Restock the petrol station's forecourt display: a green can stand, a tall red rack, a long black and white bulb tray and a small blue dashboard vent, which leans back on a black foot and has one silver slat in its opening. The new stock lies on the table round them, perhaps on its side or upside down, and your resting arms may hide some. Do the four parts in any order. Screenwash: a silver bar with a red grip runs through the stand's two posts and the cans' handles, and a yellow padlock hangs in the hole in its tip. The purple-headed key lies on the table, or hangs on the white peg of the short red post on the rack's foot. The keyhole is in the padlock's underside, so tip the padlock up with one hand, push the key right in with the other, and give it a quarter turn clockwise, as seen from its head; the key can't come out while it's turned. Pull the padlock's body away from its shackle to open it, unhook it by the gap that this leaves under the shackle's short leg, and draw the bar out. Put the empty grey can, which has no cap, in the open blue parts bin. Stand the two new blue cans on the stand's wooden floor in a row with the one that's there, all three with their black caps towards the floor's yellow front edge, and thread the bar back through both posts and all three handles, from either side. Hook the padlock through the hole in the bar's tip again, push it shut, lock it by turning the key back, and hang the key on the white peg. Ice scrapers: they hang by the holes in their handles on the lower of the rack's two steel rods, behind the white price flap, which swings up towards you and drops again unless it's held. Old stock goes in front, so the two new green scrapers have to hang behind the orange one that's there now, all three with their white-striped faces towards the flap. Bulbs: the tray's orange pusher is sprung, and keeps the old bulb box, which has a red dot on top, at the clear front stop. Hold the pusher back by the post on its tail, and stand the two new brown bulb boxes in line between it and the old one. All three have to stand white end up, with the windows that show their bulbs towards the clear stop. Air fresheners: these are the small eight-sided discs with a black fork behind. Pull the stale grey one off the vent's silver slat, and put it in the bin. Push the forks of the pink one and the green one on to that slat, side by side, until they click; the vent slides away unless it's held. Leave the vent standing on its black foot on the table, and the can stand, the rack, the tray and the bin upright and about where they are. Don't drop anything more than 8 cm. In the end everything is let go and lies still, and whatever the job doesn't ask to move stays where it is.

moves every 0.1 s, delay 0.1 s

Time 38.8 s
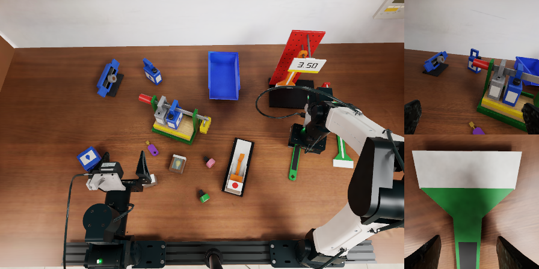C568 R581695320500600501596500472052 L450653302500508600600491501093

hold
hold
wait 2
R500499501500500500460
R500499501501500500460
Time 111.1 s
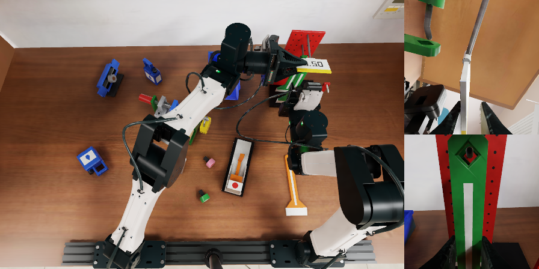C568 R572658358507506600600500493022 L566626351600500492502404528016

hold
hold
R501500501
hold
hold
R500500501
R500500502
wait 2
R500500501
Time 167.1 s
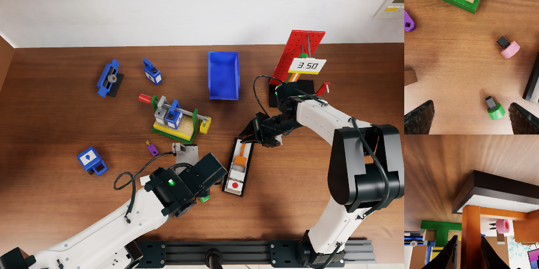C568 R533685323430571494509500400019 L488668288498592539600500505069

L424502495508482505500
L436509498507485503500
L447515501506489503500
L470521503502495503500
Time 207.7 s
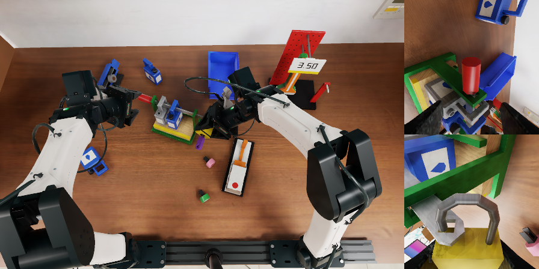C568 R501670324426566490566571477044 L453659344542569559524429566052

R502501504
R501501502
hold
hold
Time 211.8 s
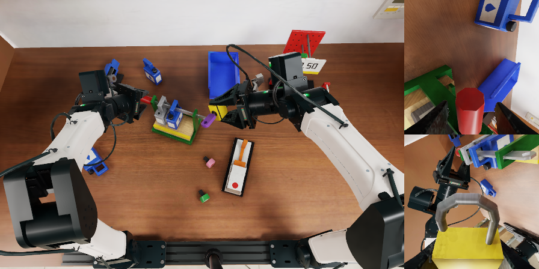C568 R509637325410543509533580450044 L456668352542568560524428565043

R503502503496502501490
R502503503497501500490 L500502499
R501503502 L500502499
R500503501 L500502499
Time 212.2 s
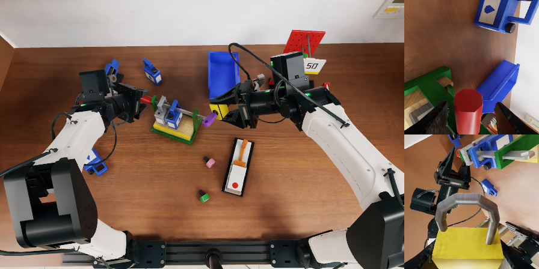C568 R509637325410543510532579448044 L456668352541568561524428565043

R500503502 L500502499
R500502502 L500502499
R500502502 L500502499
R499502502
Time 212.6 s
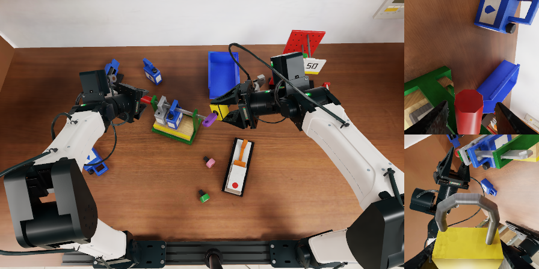C568 R510637325410543509532579447044 L456668352541568561523428565043

R499500502
R499499502
R500498501
R500497501
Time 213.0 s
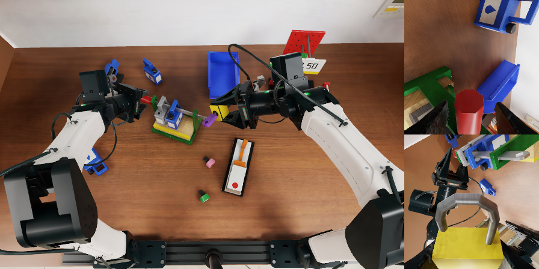C568 R510638325410543509532578446044 L456668352541568561523428565043

R500497501
R500497501
R500498501
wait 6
L500500499501500500466
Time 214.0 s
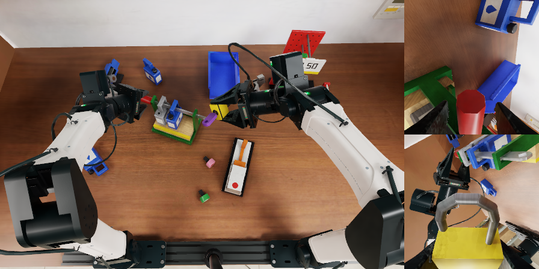C568 R509638325410543509532578447044 L456668352541568560523428566043

L500500499501500500466
L500499499500500500485
L500499499500500500489
L500498500500500500489
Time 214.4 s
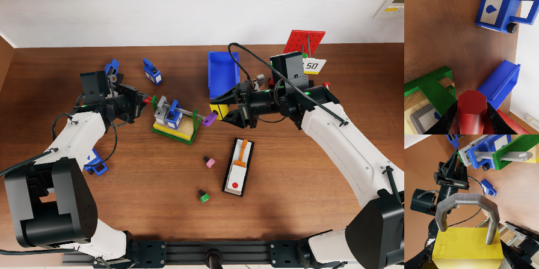C568 R510638325410543509532579447044 L456668352541568561523428565021

L500498500500500500489
L490497503500501500490
L480495506500502500490
L470494511
L459493515
L453493518
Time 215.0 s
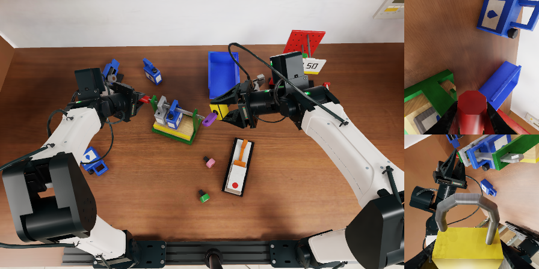C568 R510638325410543509532579447044 L452668353543569559524429566021

L450493519503501501490
L450492520504502501490
L451491521505502502490
L453491522505503502490
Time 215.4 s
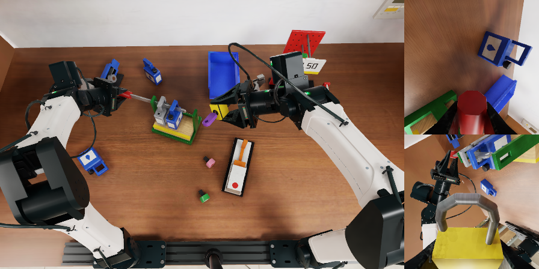C568 R510638325410543509532579447044 L437669358542570558522430568021

L453490522505503502490
L453490523506503502490
L453489523506503502490
L453489522506503501490
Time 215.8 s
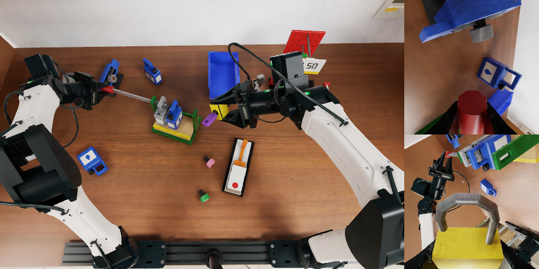C568 R510638325410543509532579447044 L421669363542570557522431569021

L453488522506503501490
L461501498493502507490
L470513475481501512490
L486520454471503518490
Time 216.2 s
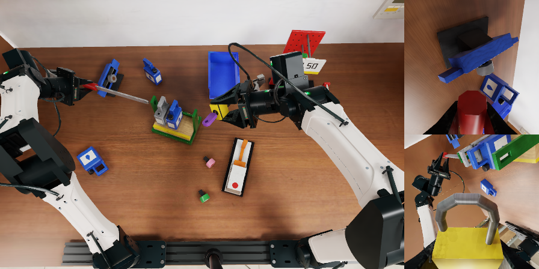C568 R510638325410543509532579447044 L409671363542575551523437574021

L494524445466504522490
L493534438461503522490
L492542435458502522490
L489545453469500518490
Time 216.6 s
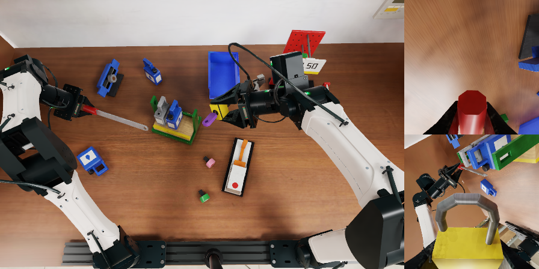C568 R510638325410543509532579447044 L409680344530594515533475591021

L486546473481499514490
L487535489491498509490
L490522499497498506490
L493510502499498504490
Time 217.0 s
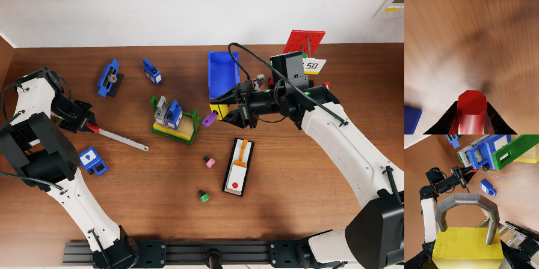C568 R510638325410543509532579447044 L407692335519598495536497593021

L496506501499498503490
L498505500
L499505500
L499505500
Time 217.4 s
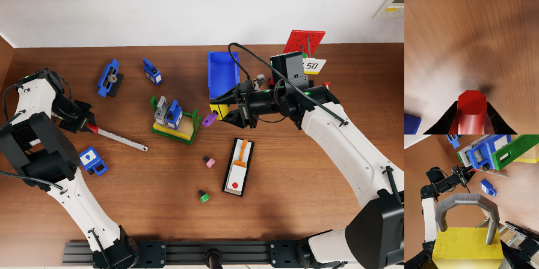C568 R510638325410543509532579447044 L406693336517598496536498593021

L499505500
L500504500
L500503500
hold
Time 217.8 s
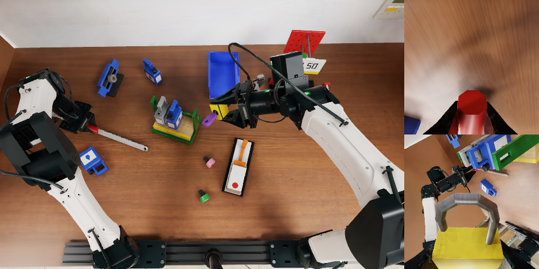C568 R510638325410543509532579447044 L405694335516599495535499594021

hold
hold
hold
L500500500500500500537
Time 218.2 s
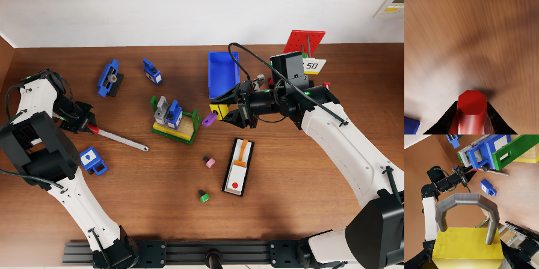C568 R510638325410543509532579447044 L405694335516599495534500594021

L500499500500501500537
L500499500500500500523
hold
hold
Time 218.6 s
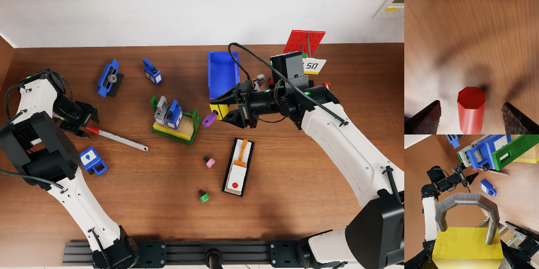C568 R510638325410543509532579447044 L405694335516599495534500594056

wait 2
L495471503503501501500
L491443506506501503500
L501435509513508506500
L514438511520516509500
L533446505525525511500
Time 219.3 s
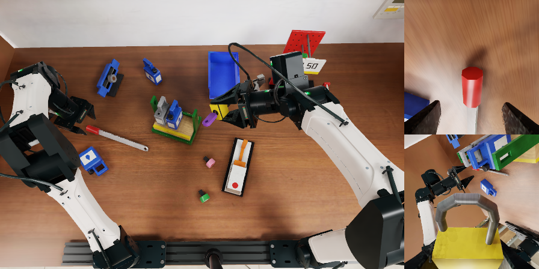C568 R510638325410543509532579447044 L406685336514599497537497593057

L546456502527531512500
L553464498527535512495
L554466496528536512495
L553466496528536513494
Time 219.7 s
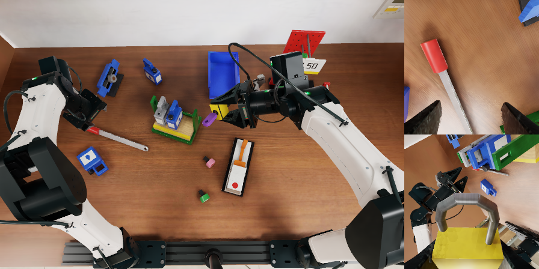C568 R510638325410543509532579447044 L420673338504597526564478574054

L553466495527536513500
L553466496527536514500
L553468495528536514500
L553468495528536514495
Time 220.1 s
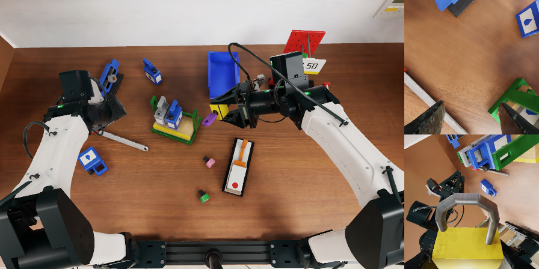C568 R510638325410543509532579447044 L437664339504584554588472538050

L553469493528536515495
L554469494528536516495
L554469493528536516500
L553481497525534515500
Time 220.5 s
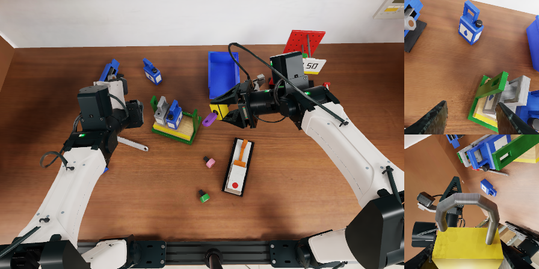C568 R510638325410543509532579447044 L453655339515564575598481496044

L551493501523533515500
L534506503513522511500
L517514503505511506500
L506511501501504503500
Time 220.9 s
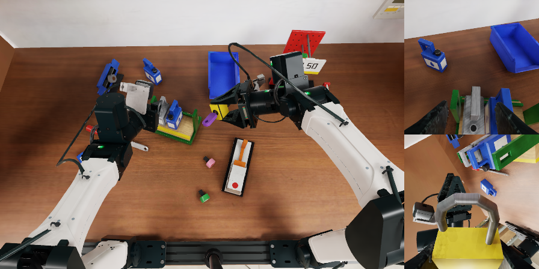C568 R510638325410543509532579447044 L467653341529549582595498468043

L504504499501503501500
L503499498502502501500
L502498498502502501500
L502499498
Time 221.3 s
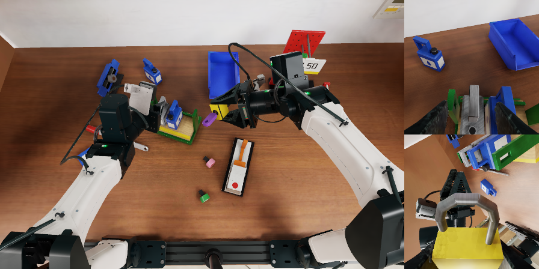C568 R510638325410543509532579447044 L468655342530550582594498467043

L501499498
L501498498
L501498499
L501497499
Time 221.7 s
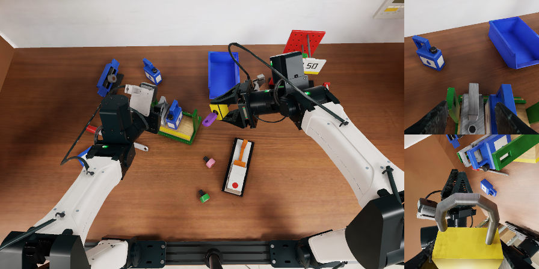C568 R510638325410543509532579447044 L468656342530550581594500466043

L501496499
L501497499
L501496500
L500497500
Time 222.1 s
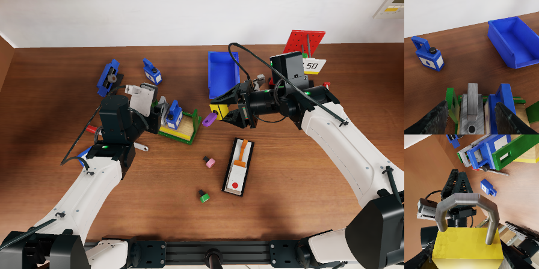C568 R510638325410543509532579447044 L468656341530550581594500465043

L500497500
L500498500
hold
hold
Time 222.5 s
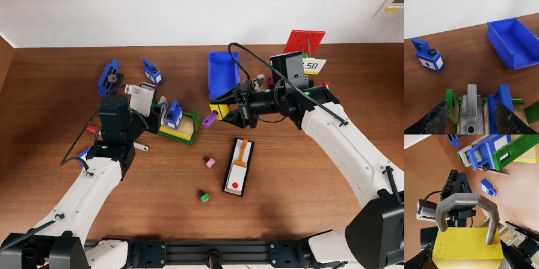C568 R510638325410543509532579447044 L468655341531549582594500465043

hold
L502508506500500500487
L504516511499500500487
L505524512497499501494
L505529511495499501500
